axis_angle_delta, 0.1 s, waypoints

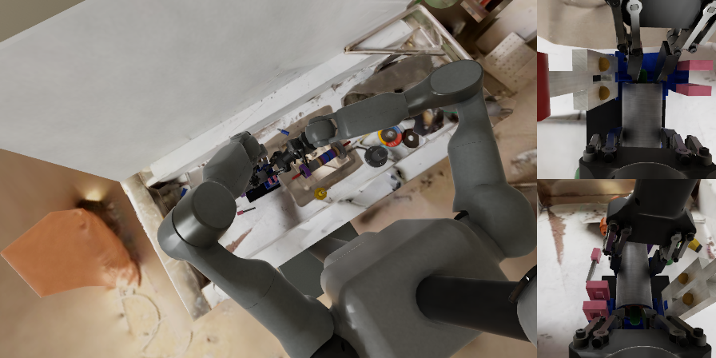R 436 84 121, 2 65 -76, 100 -4 0, 24. L 440 150 109, -16 3 -99, -99 4 16, 48. Camera 264 182 1069, 16 -9 -98, -52 -85 0

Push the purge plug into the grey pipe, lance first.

right position: -0.2 -3.0 1.8; rotation: 0.11 -0.29 -0.95 0.9
left position: 0.0 -0.1 0.0; rotation: -0.59 0.26 -0.77 0.7; gripper: 3.7
